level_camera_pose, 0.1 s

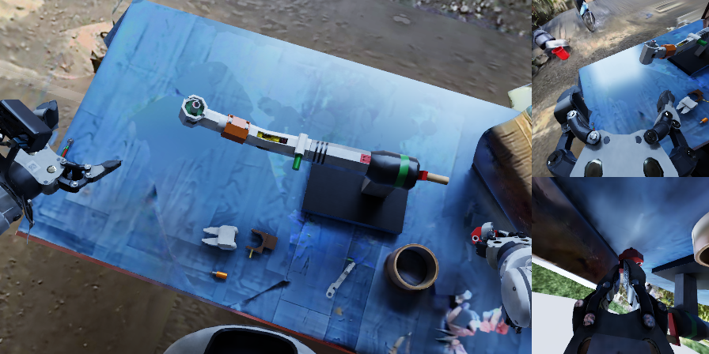R 414 760 132, 23 87 44, -96 28 -4, 7. L -278 619 272, 58 32 75, 76 13 -64, 120. Camera 857, 0 95 31, 100 0 0
R604690283523587544404528496007 L430655318558532575576513436120

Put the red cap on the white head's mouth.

R601679289534575557418553479000
